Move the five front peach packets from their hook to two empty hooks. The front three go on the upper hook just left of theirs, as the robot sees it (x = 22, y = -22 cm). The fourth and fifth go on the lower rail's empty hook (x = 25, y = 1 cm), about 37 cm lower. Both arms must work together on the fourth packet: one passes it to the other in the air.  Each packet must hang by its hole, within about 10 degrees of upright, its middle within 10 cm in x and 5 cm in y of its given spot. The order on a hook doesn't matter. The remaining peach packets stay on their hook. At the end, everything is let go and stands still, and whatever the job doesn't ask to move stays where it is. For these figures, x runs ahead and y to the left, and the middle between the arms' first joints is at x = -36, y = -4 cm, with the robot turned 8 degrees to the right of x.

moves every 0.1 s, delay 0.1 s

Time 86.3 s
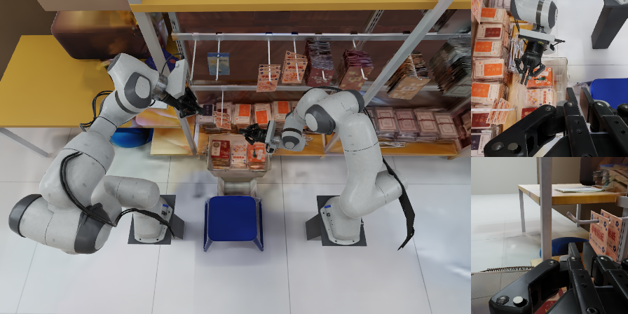C567 R500813422404502527527501596012e585696376 L464715389564577499498500400012e394655274

hold
hold
hold
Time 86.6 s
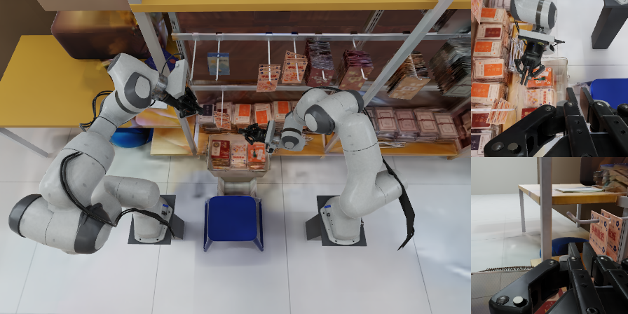C567 R500813422404502527527501596012e585697376 L464715389564577499498500400012e394655274

done
